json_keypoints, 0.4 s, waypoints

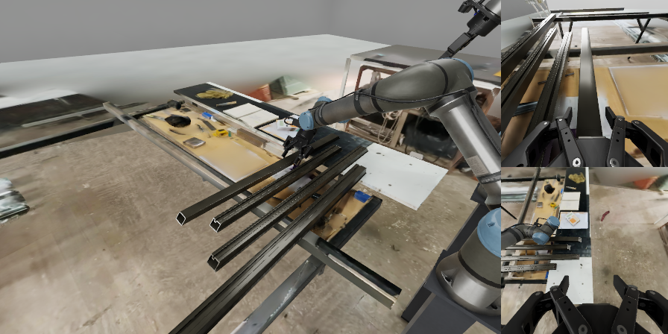R 368 -308 500, 48 2 -88, 1 -100 -1, 88. L 711 128 79, 3 73 -68, 100 -4 0, 70. Camera 125 914 711, 60 -56 -57, -68 -73 0
{"right": {"points": [310.8, -310.0, 605.2, 367.8, -254.3, 500.6, 368.9, -361.9, 499.3]}, "left": {"points": [708.2, 40.6, 160.2, 756.4, 126.7, 78.4, 666.5, 130.2, 78.7]}}

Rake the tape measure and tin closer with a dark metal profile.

{"left": {"points": [707.7, 41.2, 146.4, 755.9, 127.3, 64.5, 665.8, 131.0, 65.0]}}
